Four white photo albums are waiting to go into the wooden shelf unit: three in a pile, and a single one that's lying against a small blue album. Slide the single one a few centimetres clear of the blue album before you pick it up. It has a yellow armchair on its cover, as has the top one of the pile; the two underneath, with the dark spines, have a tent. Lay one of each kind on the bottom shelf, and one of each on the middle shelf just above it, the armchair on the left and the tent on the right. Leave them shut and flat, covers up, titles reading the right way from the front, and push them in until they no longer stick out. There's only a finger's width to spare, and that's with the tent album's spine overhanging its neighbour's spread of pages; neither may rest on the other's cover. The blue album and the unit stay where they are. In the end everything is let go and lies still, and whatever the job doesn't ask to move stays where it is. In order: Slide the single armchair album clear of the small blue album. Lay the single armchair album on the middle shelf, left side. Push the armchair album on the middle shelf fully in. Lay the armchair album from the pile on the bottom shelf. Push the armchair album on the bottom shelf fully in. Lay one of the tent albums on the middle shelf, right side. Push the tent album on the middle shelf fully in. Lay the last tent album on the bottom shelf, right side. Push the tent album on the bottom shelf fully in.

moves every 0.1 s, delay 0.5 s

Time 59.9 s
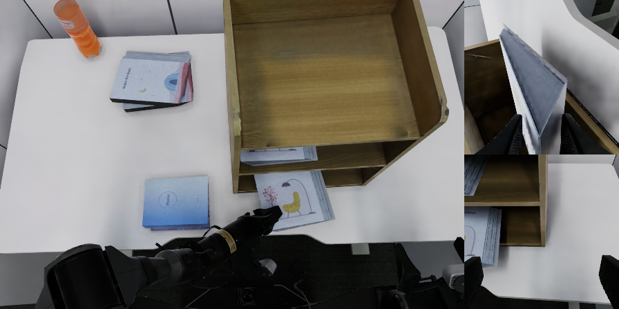C571 R586672266490550586599502511099 L523712286569552551445583489031

L493508507
L489515511499499500490
L486521512498499501490
L485525511
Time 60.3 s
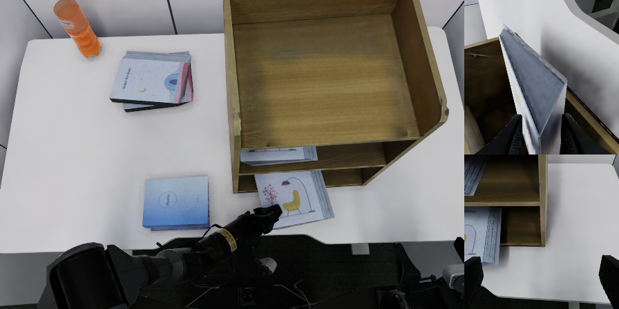C571 R586672266490550586599502511099 L523712287569552551445583490031

L486525510
L488526504497501503490
L489527498495501504490
L492522495496500504490
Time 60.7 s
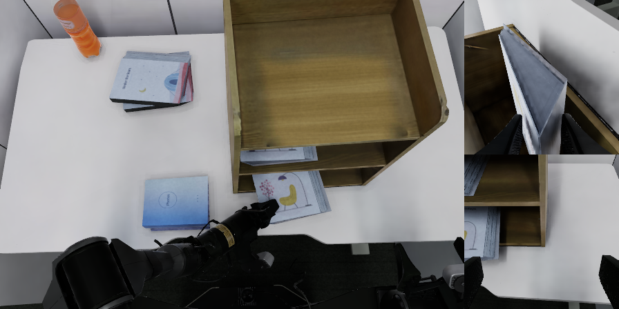C571 R586672266490550586599502511099 L521714291568551553445583490031

L494517495496500502490
L491521492494500504490
L489524489493500507490
L489522489493500507514
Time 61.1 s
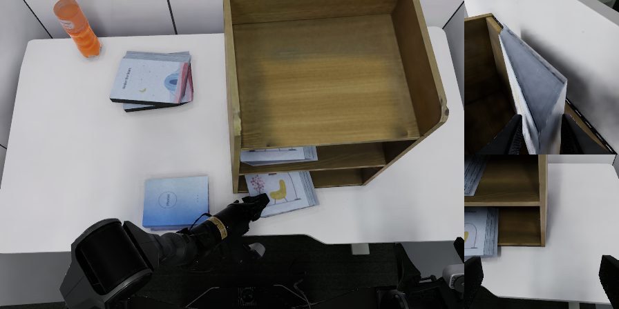C571 R586672266490550586599502511099 L517722295566553553444582489031

L489521489493500507513
L490520476493498505508
L491519463494496504500
L491518454494495502500
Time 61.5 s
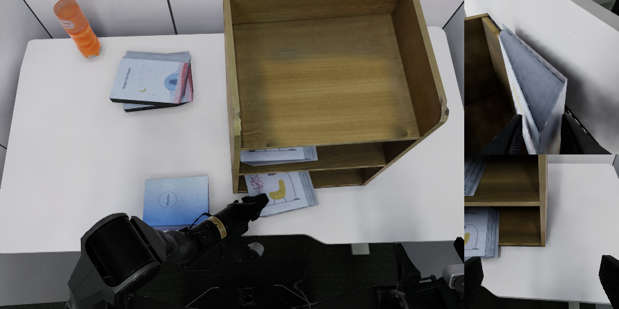C571 R586672266490550586599502511099 L517724296567552553445583489031

L490517453495493502500
L489516462495493502500
L488515470495494503500
L495514485495494502500
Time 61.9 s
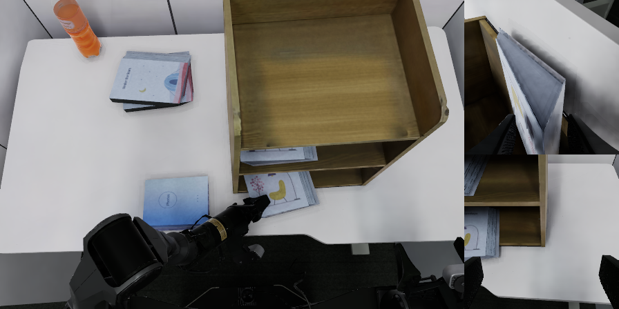C571 R586672266490550586599502511099 L517725293566553553444582488042

L504514494495494502500
L517512502495493500500
L528510505496492499500
L534508507497491498500
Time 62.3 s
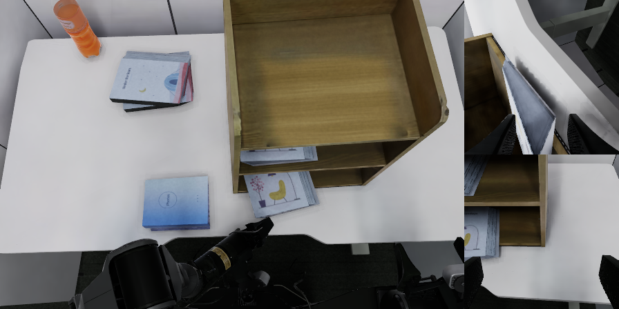C571 R586672266490550586599502511099 L519725281565551557448584485042

L537505509498491497500
L530501508499493497500
L523499507499494497500
L510506500498497500500
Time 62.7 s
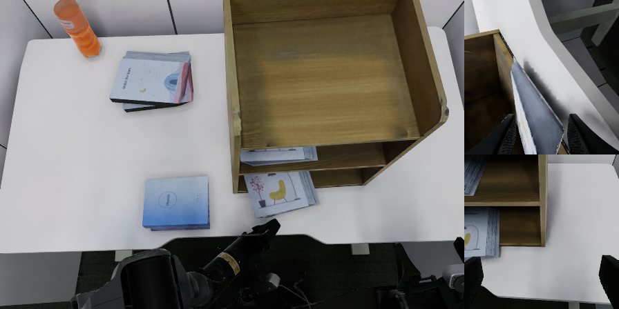C571 R586672266490550586599502511099 L524724282563547562453587482042

L502512496497500503500
L497515493496501504500
L496515493496501504500
L496515493496501504500
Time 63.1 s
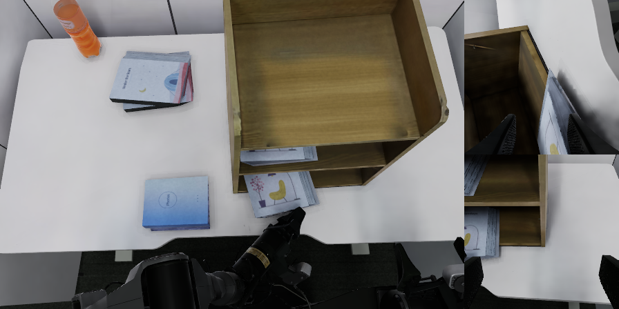C571 R586672266490550586599502511099 L538720288561538570464592481042

L496515493496501504500
L496514494496501504500
L497511495497501503500
L497508496498501502500
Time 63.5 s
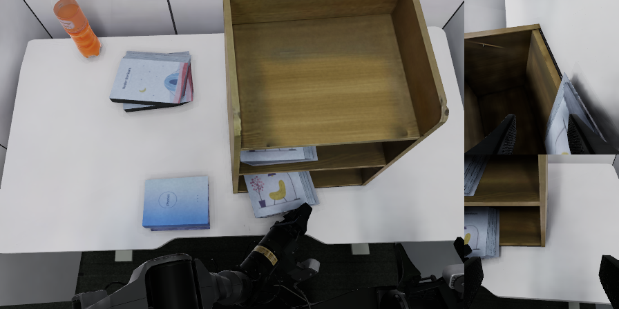C571 R586672266490550586599502511099 L540718289560536572467593482042

L497505498
L499502499
hold
hold
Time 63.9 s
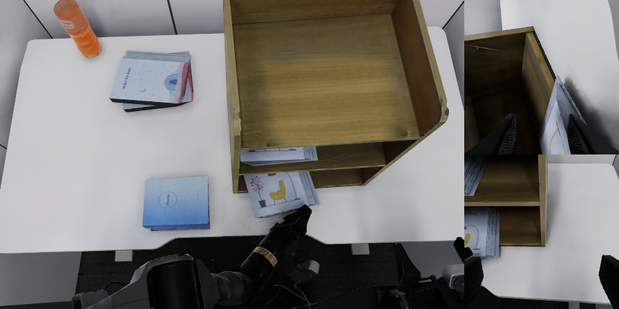C571 R586672266490550586599502511099 L540720288560538571465592480042

hold
L500501505
L500503510
L493502520
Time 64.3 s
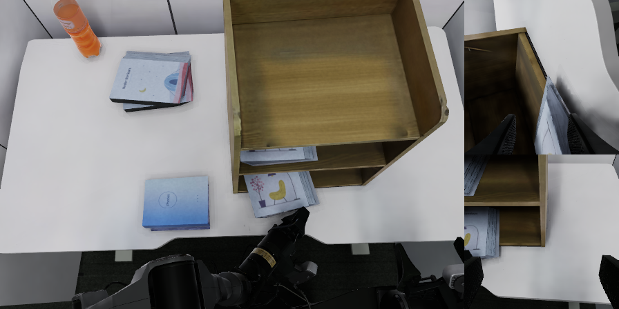C571 R586672266490550586599502511099 L539722287559540570464591479042

L487501528
L483500532
L482498532
L481496534500500500500
L479497535
L481497530
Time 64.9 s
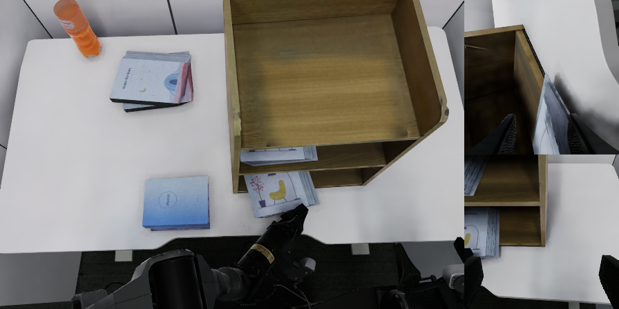C571 R586672266490550586599502511099 L538723290560540569463591479042

L484496526
L488496520
L491496516
L494496510
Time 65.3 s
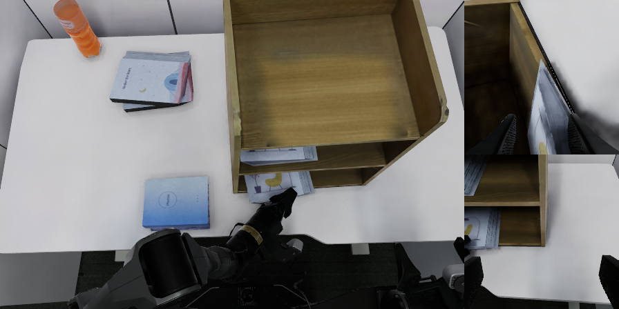C571 R586672266490550586599502511099 L532724300560541569463590478042

L496496506
L497496504
L497496504
L497496504
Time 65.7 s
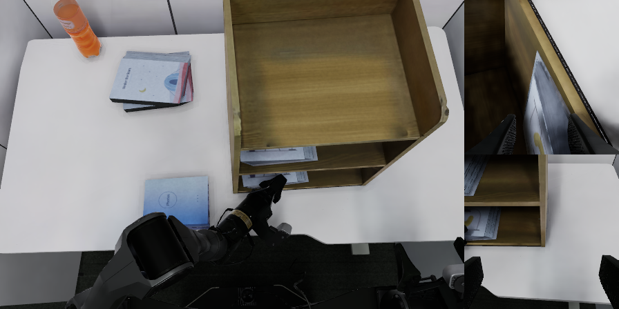C571 R586672266490550586599502511099 L527724307560542568463590478042

L498496504
L498496504
L499496503
L500497502
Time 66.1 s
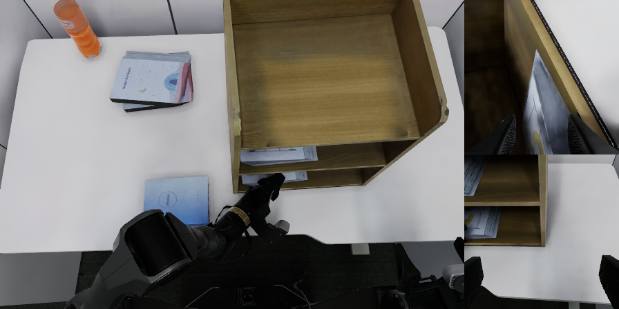C571 R586672266490550586599502511099 L527724308560542568463590478042

L501498500
hold
hold
L499499502501499502500
L497499504502498503500
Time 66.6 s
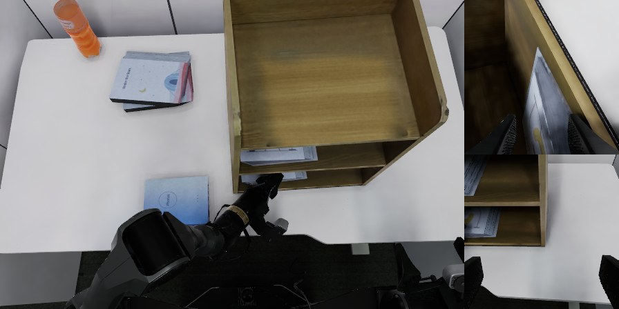C571 R586672266490550586599502511099 L526723309560542569463590478042

L494499507503495505500
L492499509504493505500
L493499509504493505500
L496498507504494504500
L499498504503497502500
L501498502
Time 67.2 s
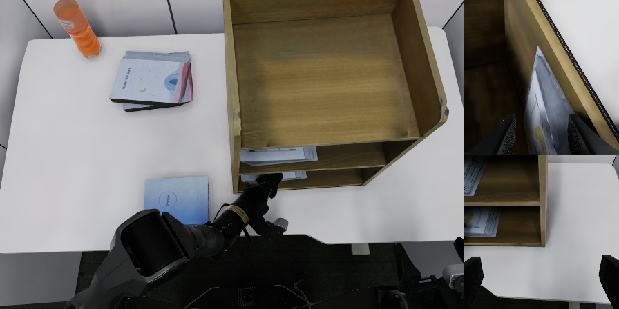C571 R586672266490550586599502511099 L525723310558542570461590478042

L503498501
L503498501
L503498501
L503498501
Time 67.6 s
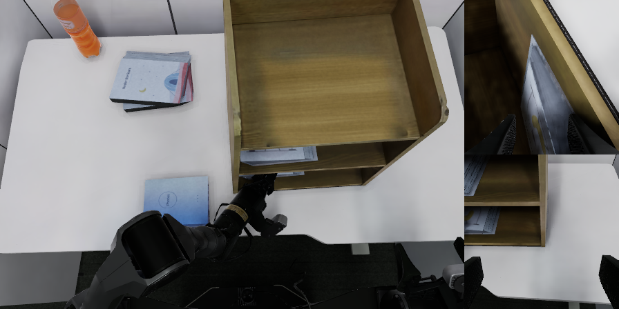C571 R586672266490550586599502511099 L522723312551543575458588478042

L502498501
L502499500
hold
hold
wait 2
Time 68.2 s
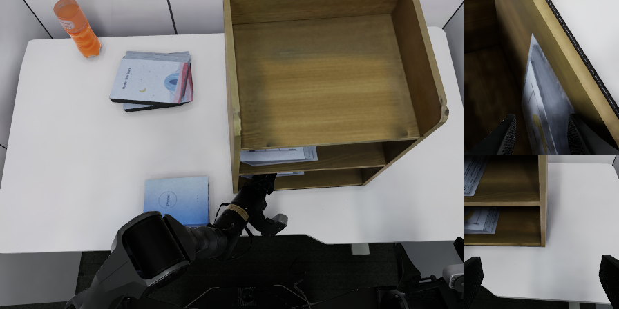C571 R586672266490550586599502511099 L522723312550542575458588479042

hold
L500500486496500499500
L501499472493501499500
L491496450486502497500
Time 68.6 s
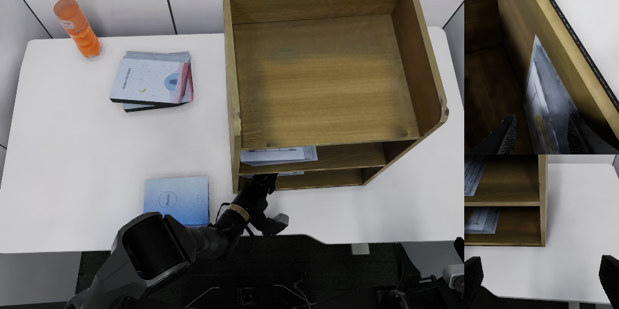C571 R586672266490550586599502511099 L523722313550541576458588479042

L479494435479503496500
L455495429474503497500
L437497429473503499500
L419498454474499501500
L409497478475496502500
L418493515481489504500
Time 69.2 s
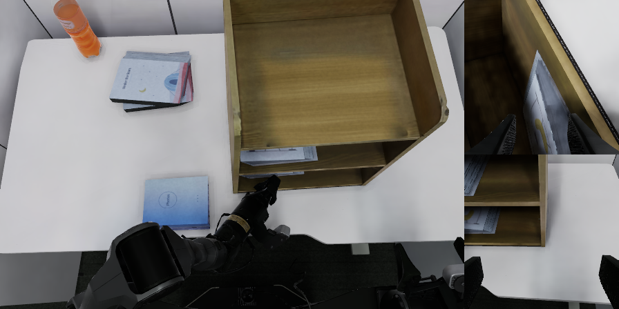C571 R586672266490550586599502511099 L523720303553545572460588474042

L430492538487485506500
L447488558492482507500
L458483570494480506500
L465480576496479507500
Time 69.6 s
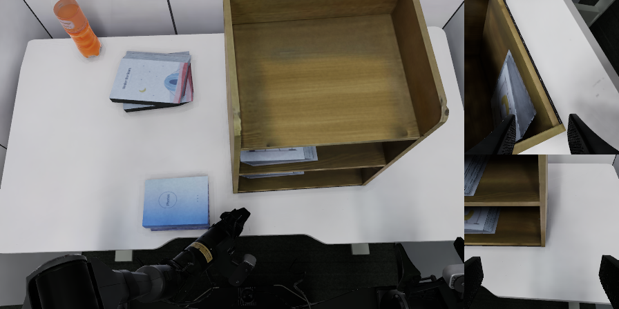C571 R586672266490550586599502511099 L502716284555560558463579452042

L467482576496478507500
L473488564495481507500
L480495542498484506500
L482496542500483508500
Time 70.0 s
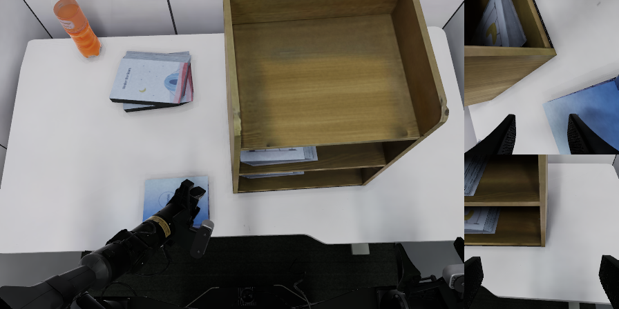C571 R586672266490550586599502511099 L480711298543570558471571436042

L483498546502481509500
L483497554505479510500
L486503548505480510500
L488511539504482510500
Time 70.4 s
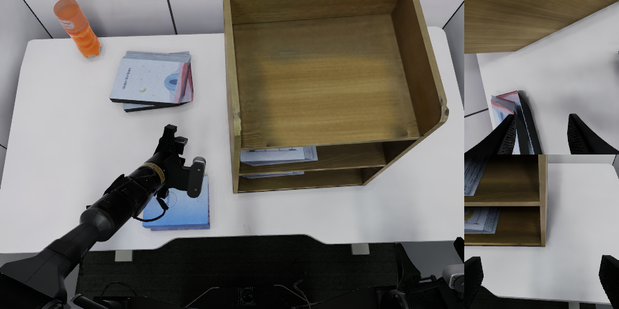C571 R586672266490550586599502511099 L472703323526572564483569429042

L489519534503484510500
L490523533503485510500
L488520530504485509500
L488516527505486508500
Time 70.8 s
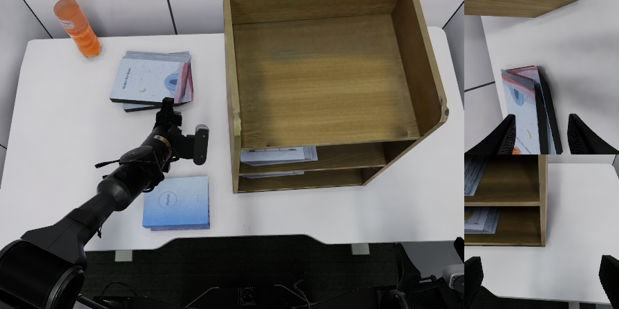C571 R586672266490550586599502511099 L468703338508572569489569429042

L488510520505488506500
L489507516504491505500
L491502509503494504500
L493499504502496503500
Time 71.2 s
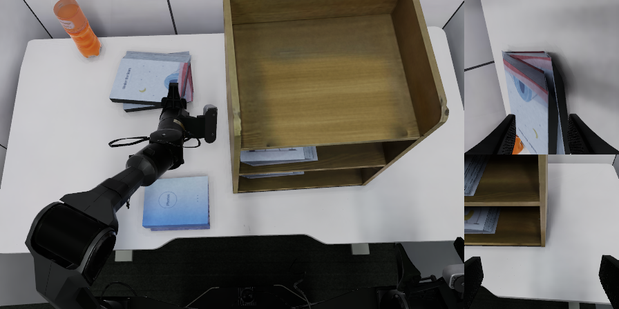C571 R586672266490550586599502511099 L466710350491571570494570429042

L493497502502497503500
L494496501502497503500
L494496501502497502500
L494496501502498502500
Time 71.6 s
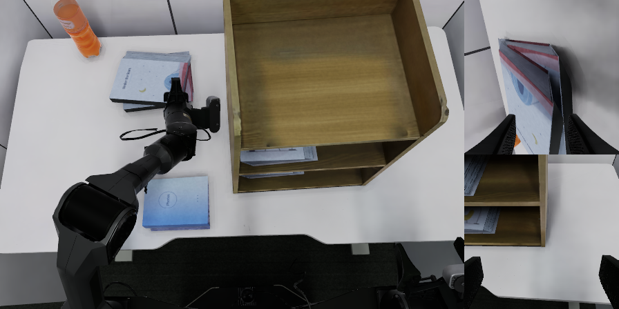C571 R586672266490550586599502511099 L464715356480568571497572430042

L495497501
L496498500
L497499500
L498500499
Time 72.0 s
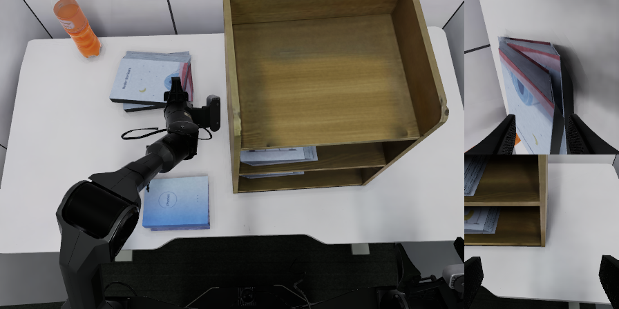C571 R586672266490550586599502511099 L464715357478567571497572431042

hold
hold
L499504503500499500495
L500508508500498500495
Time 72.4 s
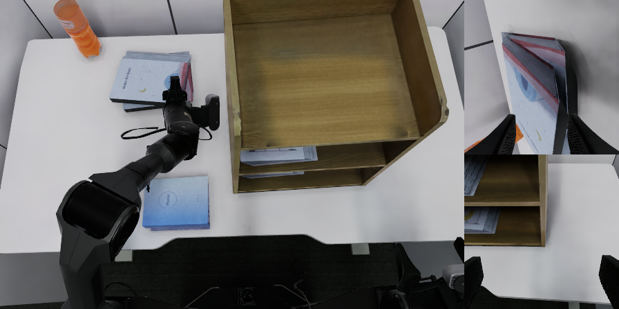C571 R586672266490550586599502511099 L463714357477566572497573432042

L500513513501498499495
L500515518
L499514517
L498511516
L499508513
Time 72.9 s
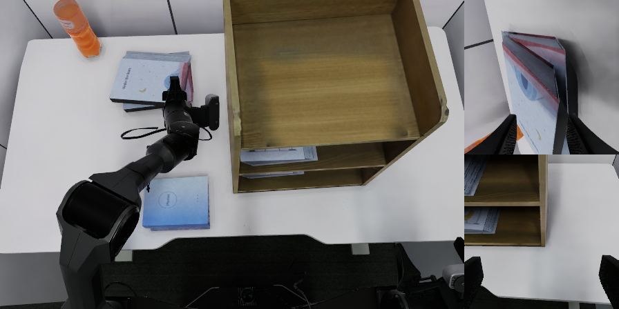C571 R586672266490550586599502511099 L463715357476566571497573432039

L500506511
L501505509
L502504507
L502504504501500499482
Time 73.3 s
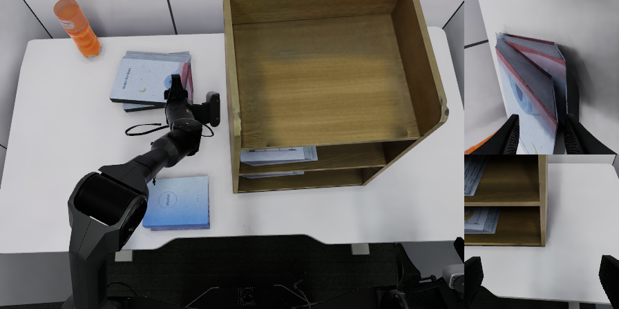C571 R586672266490550586599502511099 L462720362474565571498573432036

L502504502501500499482
L502503502500500499474
L501502501500500499480
L500500499501500500481
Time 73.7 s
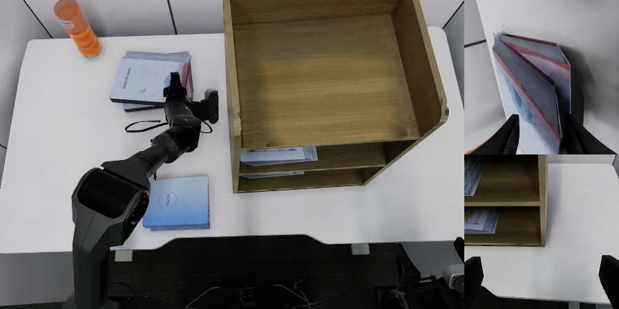C571 R586672266490550586599502511099 L461722364474565571498574432036

L500498497503500500482
L501491496506499501482
L501483494509498503490
L502472494511496505490
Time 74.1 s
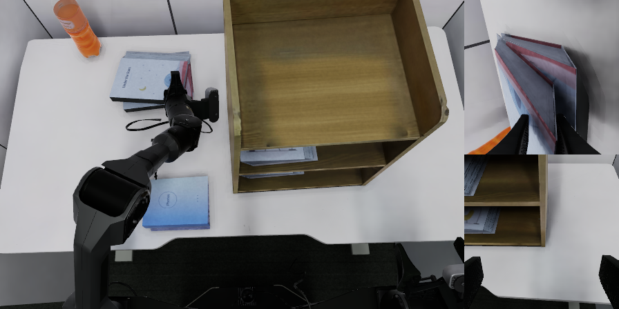C571 R586672266490550586599502511099 L462721365474564573498575434020

L503463496513495506490
L496445490513495498490
L489431483513496489490
L482427473510499485490
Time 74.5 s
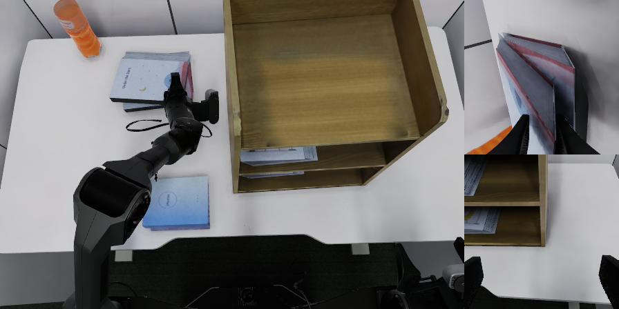C571 R586672266490550586599502511099 L462721364474561574498577436019

L480429466508502486490
L480440456505506492490
L481450448503508496490
L487457442503511500490
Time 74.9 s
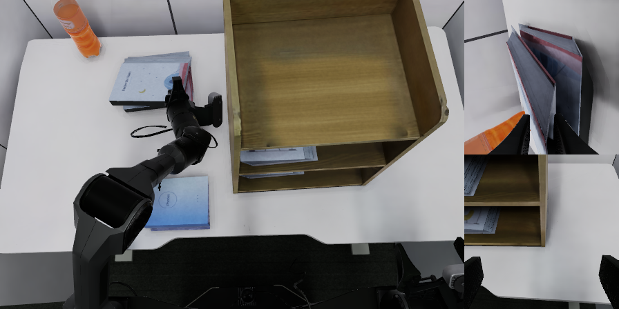C571 R586672266490550586599502511099 L462713360470555578500582443018

L493460439503514503490
L500462437504517506490
L506464436504520507490
L509469432505524507490
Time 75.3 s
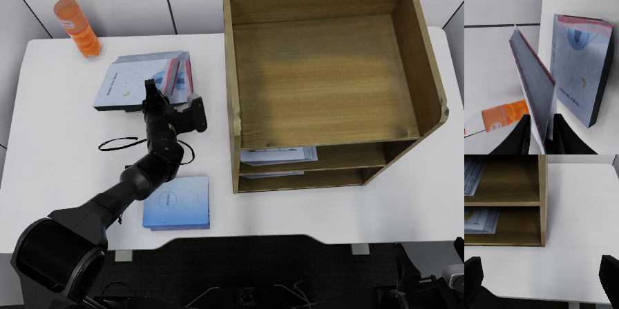C571 R586672266490550586599502511099 L457693347480553583511585449017

L510473429505527507490
L511479429504529506490
L511484430503531505490
L507486437502529502490
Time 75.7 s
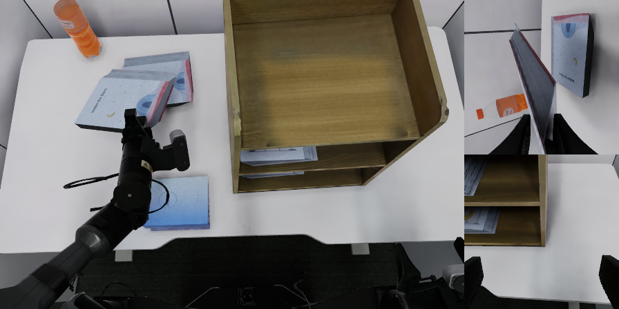C571 R586672266490550586599502511099 L454681325491551586502586449017

L504486442501527499490
L501483445500526496490
L498480446498525495490
L498481452498523497490
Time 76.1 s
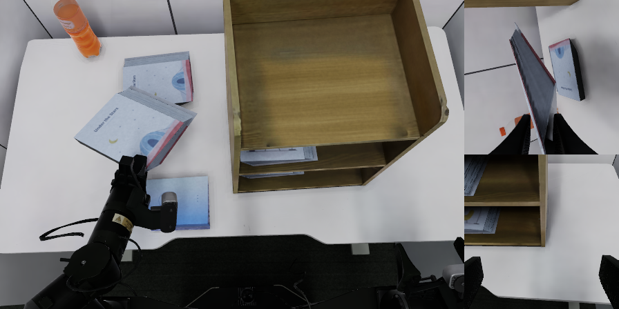C571 R586672266490550586599502511099 L458673301514547587484588455017

L502480456500523498490
L505480467502519497490
L506480477503515496490
L506481488504510496490
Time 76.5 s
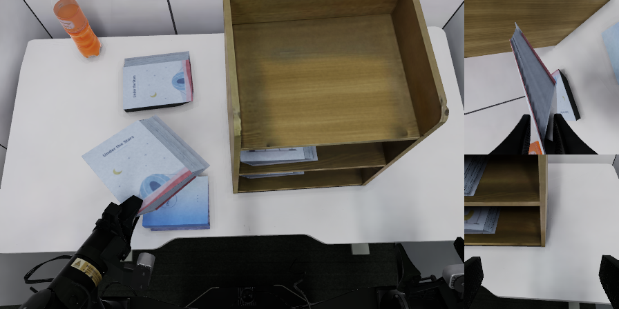C571 R586672266490550586599502511099 L458671281538549579474587459017

L506481495505506495490
L506481499505504495490
L506480500506503494490
L506480501506503494490
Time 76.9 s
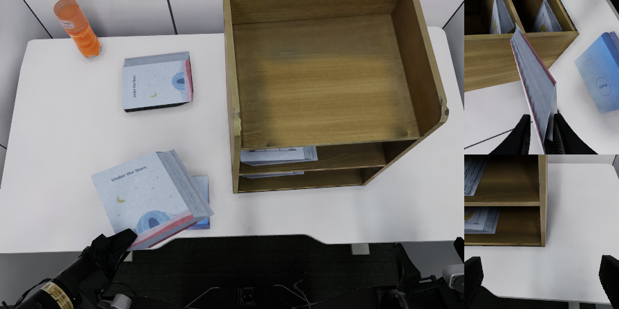C571 R586672266490550586599502511099 L457670267553554565464584459017

L506480501506503495490
L506483501505503495490
L505488501504502496490
L503494500502501498490
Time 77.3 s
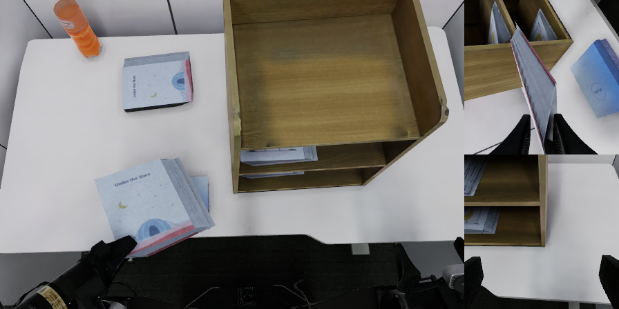C571 R586672266490550586599502511099 L457670264555555562462583460017

L501497501
L500499500
hold
hold
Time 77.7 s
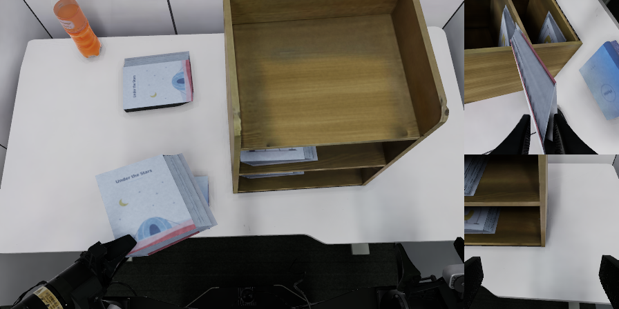C571 R586672266490550586599502511099 L458667264558551563464586464017

hold
L500499496501503499490
L501497491503506499490
L503494482506512499490
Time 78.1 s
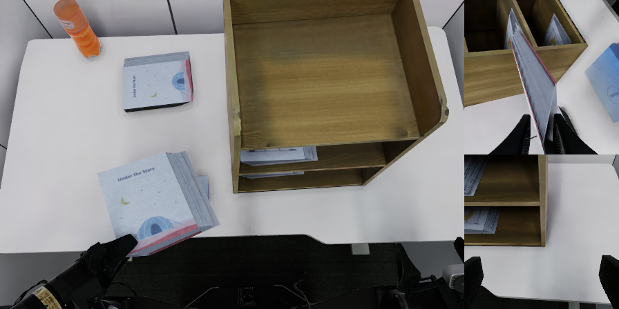C571 R586672266490550586599502511099 L459665264560549563465587465017

L505492473509518499490
L512492463510525499490
L517494456510530499490
L541494466510530494490
L562491479509528487490
L581495493505523489490
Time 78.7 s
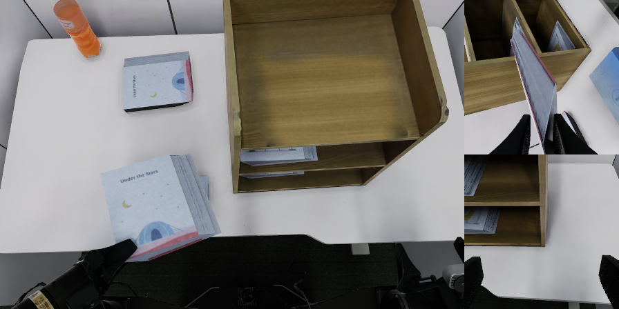C571 R586672266490550586599502511099 L460664261565545561463589473017

L589499501502518493490
L590502502500512497490
L588504502499509499490
L571504512499502499490
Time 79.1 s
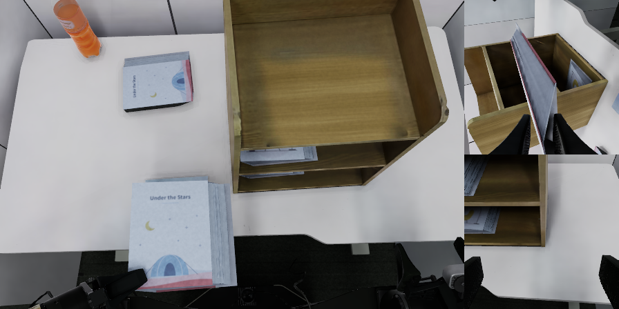C571 R586672266490550586599502511099 L468661250583536542462592496017

L555501524499495499490
L538500531499492499490
L528499533499491498490
L524499533499491497490
